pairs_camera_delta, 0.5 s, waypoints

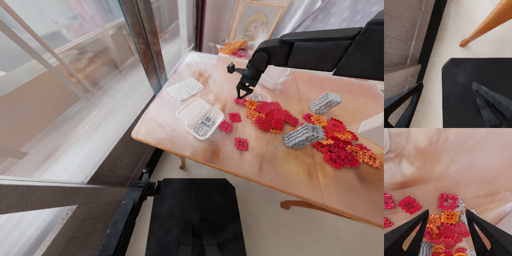R 245 -172 516, 0 49 87, 52 -74 42, 74. L -242 332 635, 0 22 97, 100 1 0, 99. Base. Camera 422, 0 -50 -86

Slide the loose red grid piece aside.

R: position x=+9 y=+20 z=+27 rotation rx=-0.7 ry=+2.9 rz=+4.5 grip=+1 | L: position x=+0 y=+0 z=+0 | base forward=+0 left=+0 turn_left=+0.0
